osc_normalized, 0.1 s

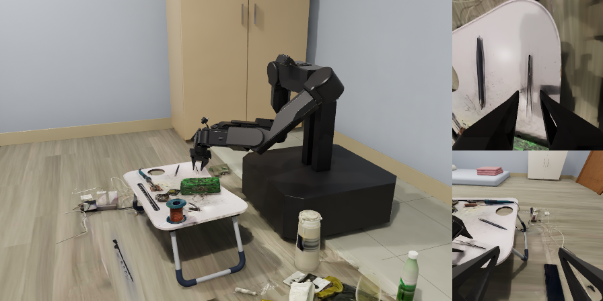R 428 -320 86, 93 0 -37, 1 -100 3, 99. L 475 -134 16, 14 -21 -97, -97 15 -18, 35. Camera 981 1692 798, -32 -88 -34, -94 34 0

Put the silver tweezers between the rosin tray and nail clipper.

[0.000, 0.000, 0.000, 0.000, 0.000, 0.000, -0.99, -0.002, 0.000, -0.003, 0.000, 0.000, 0.000, 0.29]
